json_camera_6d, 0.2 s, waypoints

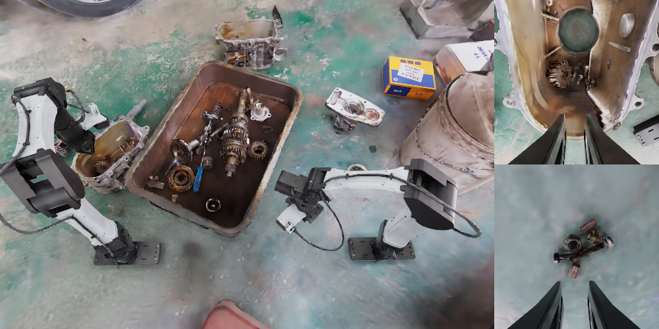R 173 160 925, -2 45 89, -71 -63 31, 24. L -495 -47 874, 1 47 88, 82 50 -27, 18. Camera 928, 0 -47 -88
{"right": {"position": [0.173, 0.160, 0.925], "rotation": [-0.702, 0.630, -0.332, -0.712, -0.632, 0.306], "gripper": 0.024}, "left": {"position": [-0.495, -0.047, 0.874], "rotation": [0.570, -0.725, 0.387, 0.821, 0.500, -0.274], "gripper": 0.018}}

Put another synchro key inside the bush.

{"right": {"position": [0.174, 0.170, 0.941], "rotation": [-0.727, 0.610, -0.316, -0.687, -0.631, 0.361], "gripper": 0.022}, "left": {"position": [-0.495, -0.048, 0.874], "rotation": [0.570, -0.725, 0.386, 0.821, 0.501, -0.274], "gripper": 0.017}}
